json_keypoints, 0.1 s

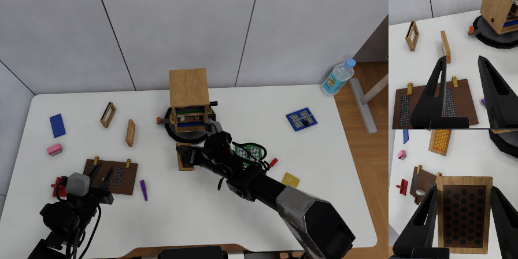R 354 3 141, 54 63 -55, 17 -73 -66, 54. L 287 227 186, 92 -29 -26, -30 -95 1, 35. Camera 72 -12 879, 42 -1 -91, -5 -100 -1
{"right": {"points": [288.9, -72.8, 207.4, 347.3, 30.0, 165.2, 360.2, -23.8, 116.4]}, "left": {"points": [176.6, 262.0, 217.0, 279.0, 201.0, 186.4, 295.5, 253.7, 186.1]}}

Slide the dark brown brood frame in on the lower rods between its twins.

{"right": {"points": [290.2, -66.7, 212.3, 357.0, 22.3, 164.5, 361.2, 0.0, 140.2]}, "left": {"points": [173.2, 224.3, 215.9, 274.3, 158.6, 190.8, 291.8, 211.2, 185.3]}}
